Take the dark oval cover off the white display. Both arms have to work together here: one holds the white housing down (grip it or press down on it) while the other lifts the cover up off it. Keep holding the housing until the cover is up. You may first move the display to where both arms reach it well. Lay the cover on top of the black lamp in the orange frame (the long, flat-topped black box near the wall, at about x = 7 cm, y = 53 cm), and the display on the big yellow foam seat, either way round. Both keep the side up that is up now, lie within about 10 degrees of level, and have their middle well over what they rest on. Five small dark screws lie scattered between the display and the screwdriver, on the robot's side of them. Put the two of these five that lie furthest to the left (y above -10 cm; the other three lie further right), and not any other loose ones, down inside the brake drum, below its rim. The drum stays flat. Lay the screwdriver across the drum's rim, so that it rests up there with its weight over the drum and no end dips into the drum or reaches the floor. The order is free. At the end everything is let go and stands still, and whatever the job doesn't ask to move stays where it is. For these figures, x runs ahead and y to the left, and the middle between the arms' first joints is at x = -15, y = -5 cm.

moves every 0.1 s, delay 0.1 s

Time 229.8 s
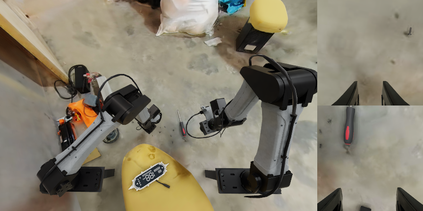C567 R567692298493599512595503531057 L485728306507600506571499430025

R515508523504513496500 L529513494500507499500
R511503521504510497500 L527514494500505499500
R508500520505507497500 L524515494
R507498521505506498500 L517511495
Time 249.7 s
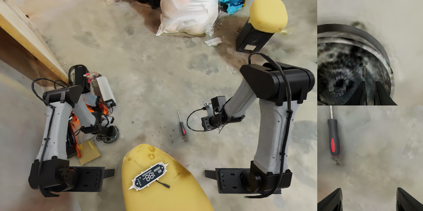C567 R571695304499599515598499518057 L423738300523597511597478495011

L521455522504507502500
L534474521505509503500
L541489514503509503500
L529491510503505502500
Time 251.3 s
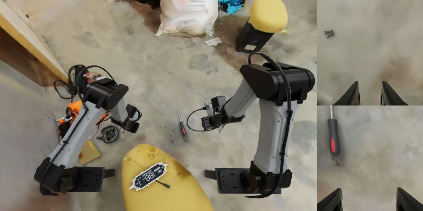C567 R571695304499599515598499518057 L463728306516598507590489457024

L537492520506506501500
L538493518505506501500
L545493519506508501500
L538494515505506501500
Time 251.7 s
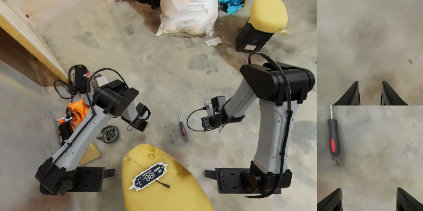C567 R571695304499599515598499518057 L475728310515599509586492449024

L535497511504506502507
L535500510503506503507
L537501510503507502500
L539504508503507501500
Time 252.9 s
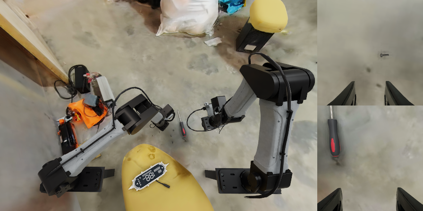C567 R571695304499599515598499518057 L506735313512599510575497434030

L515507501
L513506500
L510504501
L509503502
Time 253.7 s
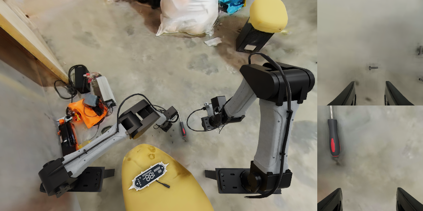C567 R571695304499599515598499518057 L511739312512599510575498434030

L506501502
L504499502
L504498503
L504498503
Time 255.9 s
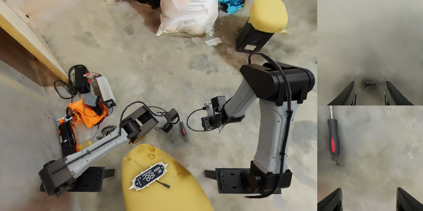C567 R571695304499599515598498518057 L513746312512599511576498435030

L498505500
L498506499
L497506498500500501500
L495506497
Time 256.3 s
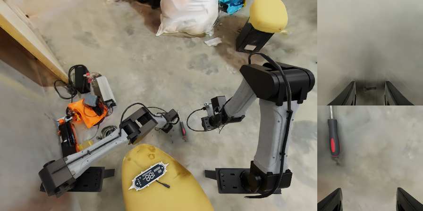C567 R571695304499599515598498518057 L512748312512599511576498435030

L495505497
L495505497
L495505497
L495505497
L495505497
L495505497
L495505497
L495505497
L495505497499500501495
L495505497499500501495
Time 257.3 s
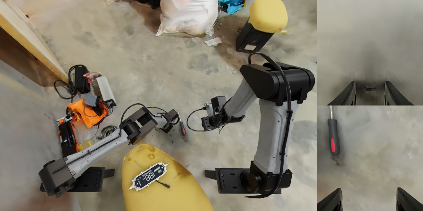C567 R571695304499599515598498518057 L512748312512599512576499434030

L496505497499500501491
L495505497499500501491
L495505496499500501491
L494505496499500501491
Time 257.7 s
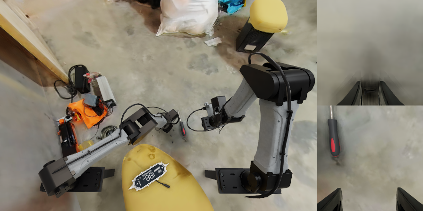C567 R571695304499599515598498518057 L513748313512599512576499434016

L494505496499500501493
L494505495499500501494
L494505495498500501495
L493505495498500501495
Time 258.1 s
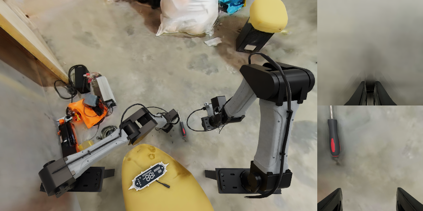C567 R571695304499599515598498518057 L513748313512598512576499434011

L494505495498500501495
L494505495498500501506
L494505495
L494505495
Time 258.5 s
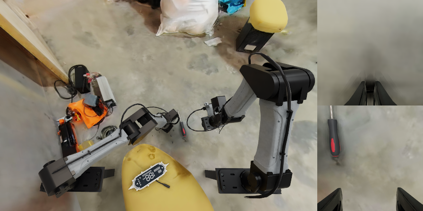C567 R571695304499599515598498518057 L513748313512598513576499434011

L494505495
L494505495
L494505495
L494505495
L494505495
L498500497499500501500
L501496500500500500500
L509486507501500498500
L516476513502500497500
L509464515502500497500
L501451517502500497500
L507450520503500496500
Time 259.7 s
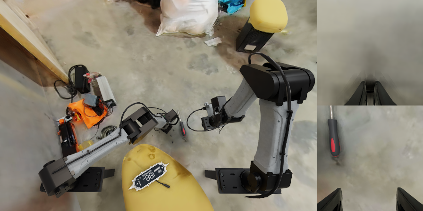C567 R571695304499599515598498518057 L510747310510599511576499434011

L506447526504500495500
L498448525503500495500
L486451518501500497500
L493459518502500497500
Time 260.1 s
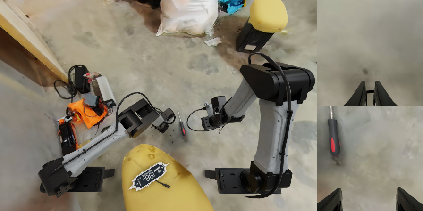C567 R571695304499599515598498518057 L501738310508599510577500436011

R497502500 L492464517502498495500
R494505500 L489466515503497494500
R491507500 L480465514502495494500
R492507500 L490468517502496494500
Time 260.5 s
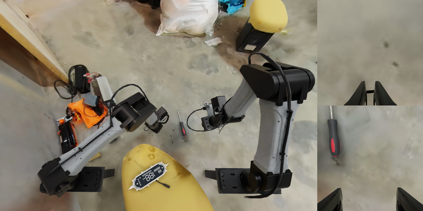C567 R571695304499599515598499518057 L493735308507599509579500438011

R487513498 L490470516502495493500
R484518496 L489472515503494491500
R480522494 L480473513502492491500
R486517493 L488475515502494493500
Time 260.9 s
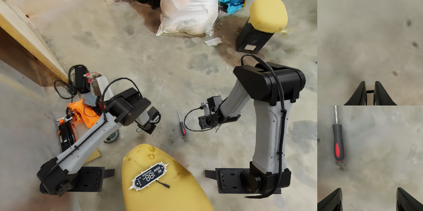C567 R566697306498599517598499519057 L482733307509599509583498445011

R483520494 L488476514502493493500
R479524495 L487475515503493492500
R472529495 L479475514503491492500
R480522493 L486477516503493493500
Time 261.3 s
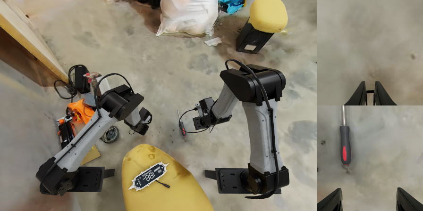C567 R560702306498599517598499520057 L472732304510599508588495452011

R481522493499503499500 L486478515503493493500
R480524494499503498500 L484478516503493492500
R474529493 L476478514503492492500
R483523492 L485479517503495493500
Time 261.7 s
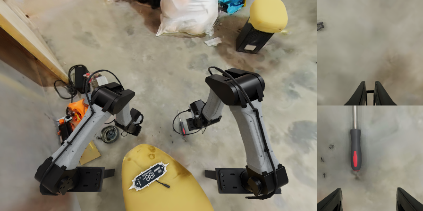C567 R552708307498598517598499520057 L461732302512599508592492462011

R489521491498502498500 L485480515503495493500
R493522491498502498500 L482480516504495492500
R490526490498502498500 L473480515504492492500
R494521488497501498500 L481481515504495494500
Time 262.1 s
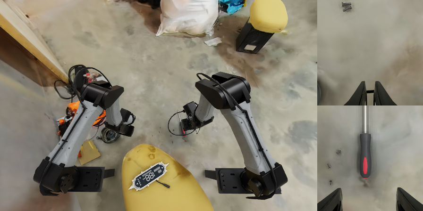C567 R546713307497598518598499519057 L451731300514599508595488472011

R497521489497501498500 L481482515504496494500
R499522491498501498500 L478483515505496494500
R499525490498501497500 L468483512504493494500
R501521487498500497500 L478484513504496495500
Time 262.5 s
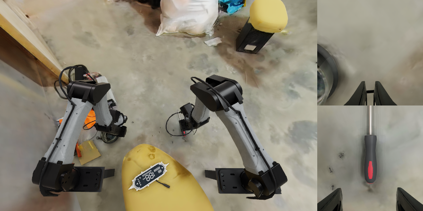C567 R544717308497598517598499518057 L441730298516598509597485481011

R502522489498500497500 L478485512504497495500
R503525491 L474486512504496494500
R503525492 L472486511504495494500
R504524489 L473489510504496495500
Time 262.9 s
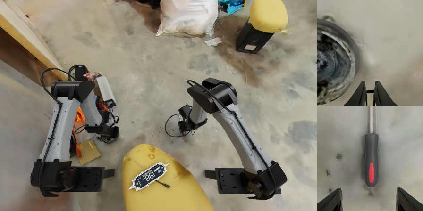C567 R543722307498599517598499518057 L431729297518598509598483491011

R503522490 L479491509504499496500
R502519491 L484493508504500496500
R503514491 L491498509503501497500
R503511491 L496503509503502497500
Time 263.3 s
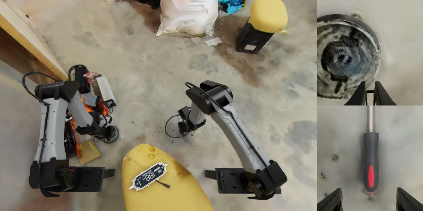C567 R544727307499599516598498518057 L423729297520597512598481497011

R503509491 L499506507502502497500
R503509491 L499505507502501497500
R503510490 L499501508503501498500
R503510490 L500500510503501498500
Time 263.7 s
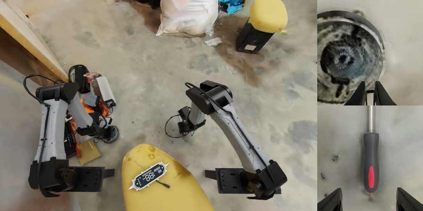C567 R544727307498599516598499518057 L423732296520597511598480496011

R503509490 L500501509502501498500
R503509490 L499503510503501498500
R503509490 L500502510503501498500
R503509490 L500499508502501498500
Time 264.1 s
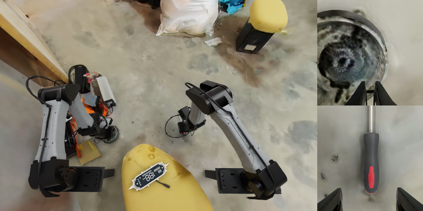C567 R543727307498599516598499518057 L423734296520597511598480496011

R503509490 L500496509502500498500
R503508491 L499495511503500498500
R502505495 L499495511503500498500
R501502499 L500495510503500498500
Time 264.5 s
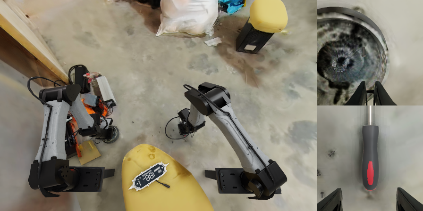C567 R544729304500599515598497518057 L423735295520597511598480496011

L500495510503500498500
L500495510503500498500
L500494510503500498500
L499494511503500498500
L499494511503500498500
L499495511503500498500
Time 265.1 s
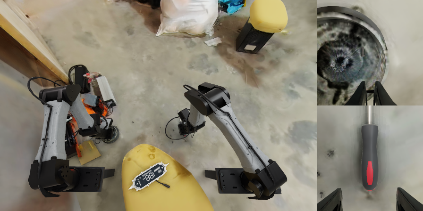C567 R544729304500599516598497518057 L423735295521597511598479496011

L499495511503501498500
L499495510
L499495510
L499495509
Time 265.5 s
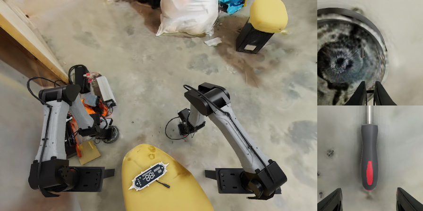C567 R544729304500599515598497518057 L423735296522597511598479496011

L499495509
L499495509
L499495509
L499495509
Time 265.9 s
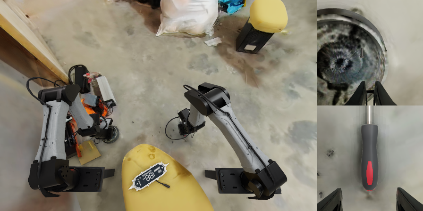C567 R544729304500599515598497518057 L423735296522597511597478495011

L498495508
L498496509
L498496509
L498496508
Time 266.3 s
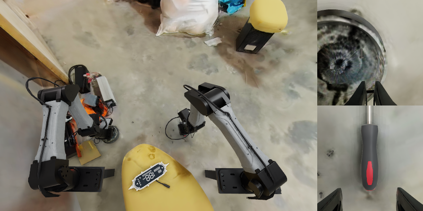C567 R544729304500599515598497518057 L423735296523597512597477495011

L498496508
L498496508
R500507500 L498501509
R500514500 L497506509
R501522498 L498511507
R502525497 L499514500
R502518498500501500500 L501513491
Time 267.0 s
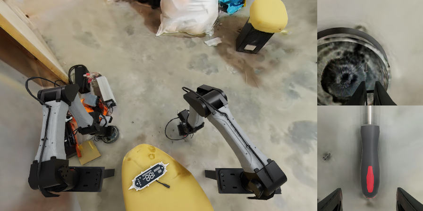C567 R544734304500599516598497518057 L422736301522596516597478494011

R501515499 L503517482496499500500
R500513501 L504518482495499500500
R499511502 L503516483496499500500
R500510500 L503515485496499500500
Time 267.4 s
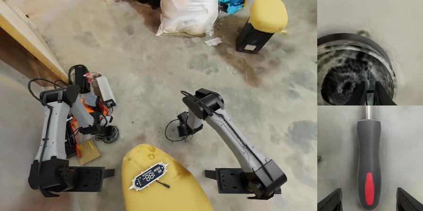C567 R545740304500599516598497517057 L422738302522596516597478494011

R500509500 L503515485496499500500
R500509500 L503515485496499500500
R501507499 L503513483496499500500
R501507499 L503511483496499500500
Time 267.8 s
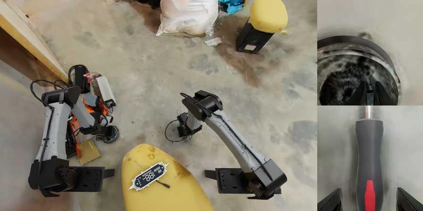C567 R545743304500599516598497517057 L422741302522596516597478494011

R501507499 L503509483496499500500
R501508499 L503509484496499500500
R501506498 L503508484496499500500
R501503498 L503508484496499500500
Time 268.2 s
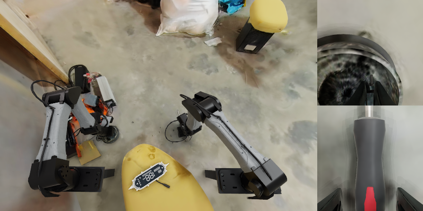C567 R545746304500599517598497517057 L422741302522596516597478494011

L503508484496499500500
L503508484496499500500
L503508484496499500500
L503507486497499500500
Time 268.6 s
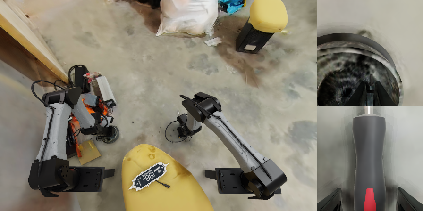C567 R545746304500599516598497517057 L422742301523596515597478494011

L501504491
L500502497
hold
hold
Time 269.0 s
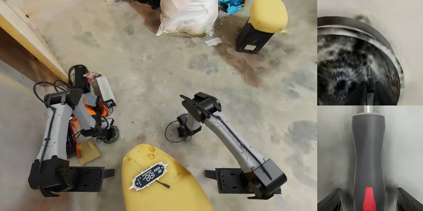C567 R545746304500599516598497517057 L423743298523596513597477495011

R500500501500500500491 L500501500500500501514
R500500501500500500491 L500501499500500501507
R500500501500500500482
R500500501500500500482
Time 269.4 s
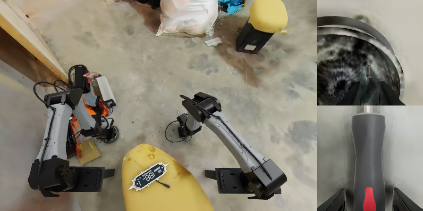C567 R545746304500599516598497517045 L423743298523596513597477495019

R500500500500500500482
R500500500500500500482
R500500500500500500482
R500500500500500501484
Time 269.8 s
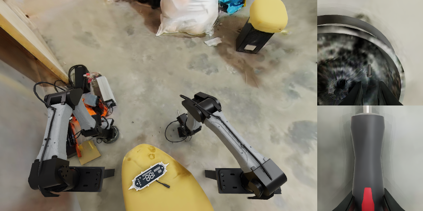C567 R545746304500599516598497517025 L422743298523597513597478495018

R500500500500500500491
R500500500500500500491
R500500500500500501491
hold
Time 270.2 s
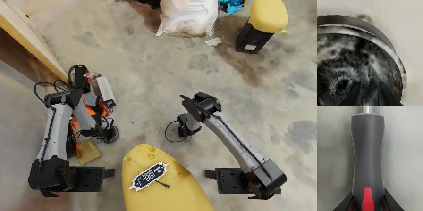C567 R545746304500599516598497517025 L422743298522597513598478496018

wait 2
R498495504 L499496505
R495491508501500501490 L498492510502500500500
R492479510502500502490 L496479513
R489467512502500502490 L495468517
R484448511502500502490 L496450518502500499500
R478436512503500503490 L497439520502501499500
R470432515502502511490 L515439524501501494505
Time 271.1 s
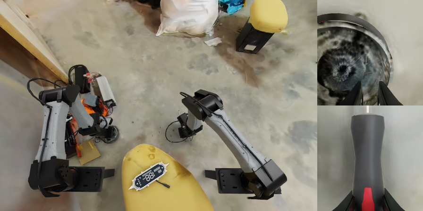C567 R545738301501599513598496517025 L422734298522597511597478496018

R467436516501505517490 L532446528501501490505
R470451514500506520490 L542456528501501487509
R472462512499505521490 L544462525500500486506
R475469511498505521490 L541465523499498485500
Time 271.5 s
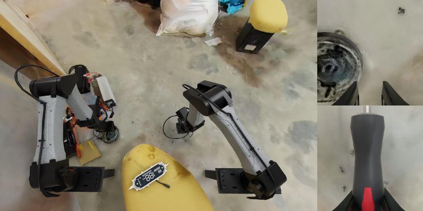C567 R537722304490598515599508515025 L430720303529595509596471494026

R483476509499504515490 L528473519500497489500
R481474513500504516490 L529472522501498489506
R479472515500504517490 L532470522501498488506
R477468517500504519490 L539465526501499487500
